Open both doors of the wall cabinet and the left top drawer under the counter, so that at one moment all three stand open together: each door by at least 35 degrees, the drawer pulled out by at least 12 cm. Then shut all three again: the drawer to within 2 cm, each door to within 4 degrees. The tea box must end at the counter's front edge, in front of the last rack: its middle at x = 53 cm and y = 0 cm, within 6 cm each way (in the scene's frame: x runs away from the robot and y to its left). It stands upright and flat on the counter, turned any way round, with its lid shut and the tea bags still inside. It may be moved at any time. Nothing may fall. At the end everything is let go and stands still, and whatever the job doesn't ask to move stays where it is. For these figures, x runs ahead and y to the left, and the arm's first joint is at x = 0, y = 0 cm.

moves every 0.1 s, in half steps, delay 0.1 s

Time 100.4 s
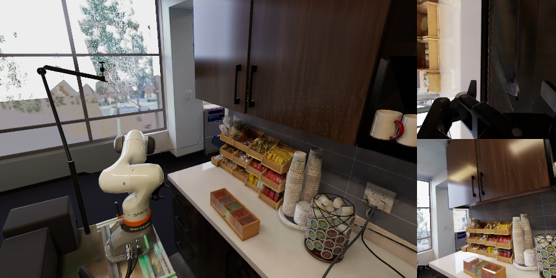C521 R422746607587541528465591477088e397618532

hold
hold
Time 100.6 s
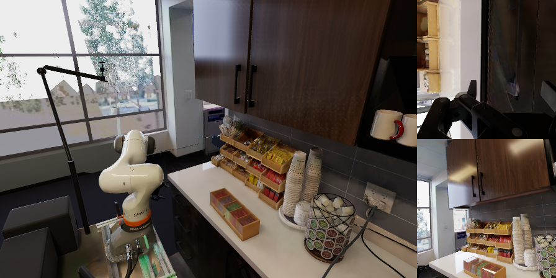C521 R422746607587541528465591477088e397618532

done
